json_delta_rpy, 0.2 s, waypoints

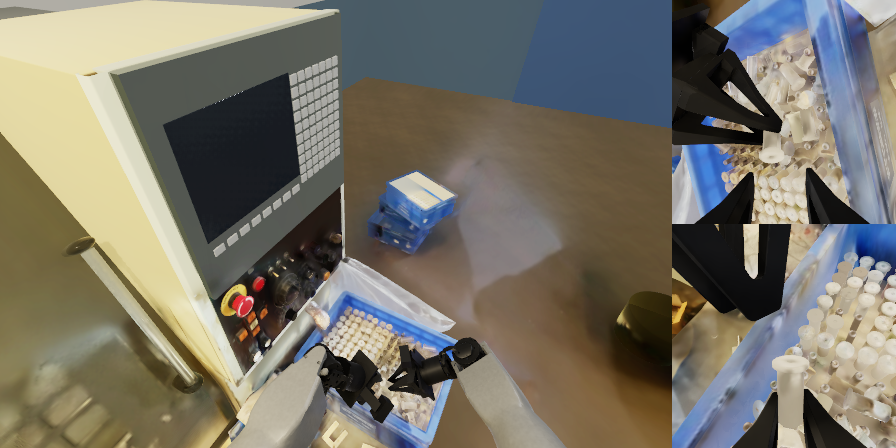R 528 -63 194, -3 82 -58, 100 -3 -9, 15. L 508 -13 242, 18 -56 -81, -57 61 -55, 32. Base. Camera 155 61 1049, 76 1 -65, -1 -100 -3

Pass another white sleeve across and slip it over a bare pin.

{"right": {"position": {"x": -4.6, "y": -2.8, "z": -1.0}, "rotation": {"roll": 1.7, "pitch": 0.0, "yaw": 1.6}, "grip": 0.11}, "left": {"position": {"x": -1.1, "y": -2.2, "z": -11.9}, "rotation": {"roll": 0.8, "pitch": 1.0, "yaw": 0.1}, "grip": 0.36}}
